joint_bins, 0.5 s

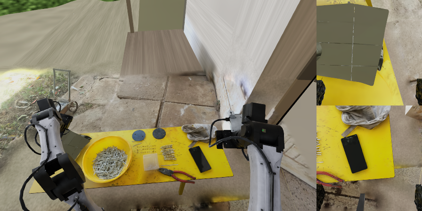R joints -14 77 99 -85 -5 -13, 272 -278 307, 47 -2 -88, -1 -100 2, 94. L joints 34 111 111 -62 -4 -46, 389 505 214, 36 33 -87, 93 -22 30, 93. Camera -78 -4 871, 70 2 -71, 1 -100 -2

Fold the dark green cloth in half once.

done
